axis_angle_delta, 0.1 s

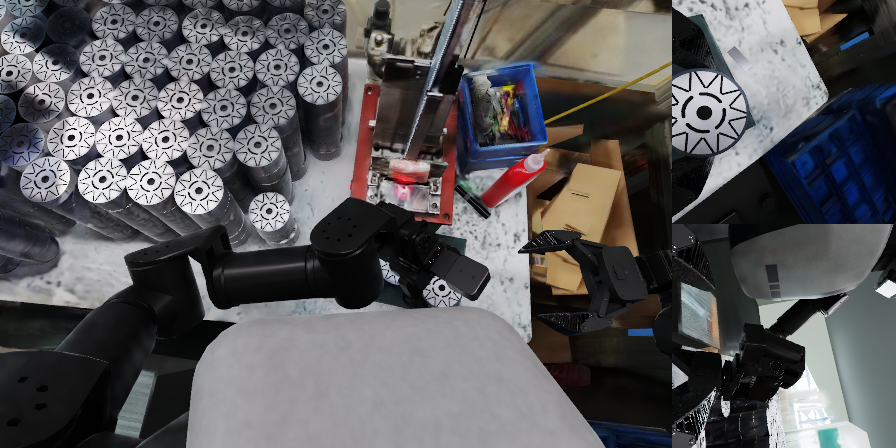R 271 -230 256, -25 96 11, 95 26 -16, 92. L 269 -161 63, -18 -50 -85, -90 44 -7, 74. Camera 147 20 849, 26 5 -96, 18 -98 0

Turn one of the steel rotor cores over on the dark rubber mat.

right position: -0.1 -0.3 -0.5; rotation: -0.99 0.13 0.00 1.0; gripper: 9.2
left position: 0.4 -0.5 0.5; rotation: 0.93 -0.29 -0.24 2.1; gripper: 5.7
